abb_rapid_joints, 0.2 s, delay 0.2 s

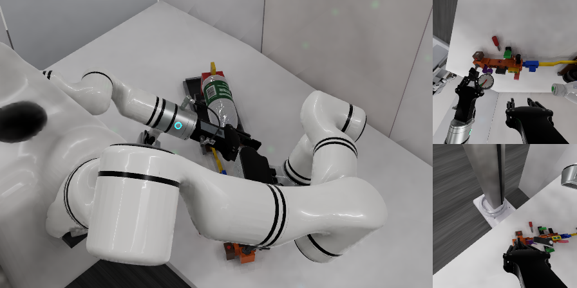R joints 46 92 -121 -66 -101 -89 69, 267 -166 73, -26 21 -94, 60 80 1, 13. L joints -14 -118 126 89 149 25 -1, 393 -56 129, 58 -66 -47, 66 72 -20, 39. Camera -194 -531 1012, 47 46 -75, 70 -71 0
T_ROB_R: MoveAbsJ [45.7,91.9,-121.3,-66.1,-101.3,-88.9,69.2], vmax, fine, tool0;
T_ROB_R: g_MoveTo 13.2;
T_ROB_L: MoveAbsJ [-13.6,-117.5,126.1,89.3,149.3,25.3,-1.5], vmax, fine, tool0;
T_ROB_L: g_MoveTo 39.2;

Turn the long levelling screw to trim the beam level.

T_ROB_R: MoveAbsJ [47.5,88.7,-119.1,-67.2,-98.7,-92.5,69.8], vmax, fine, tool0;
T_ROB_R: g_MoveTo 12.1;
T_ROB_L: g_MoveTo 40.4;
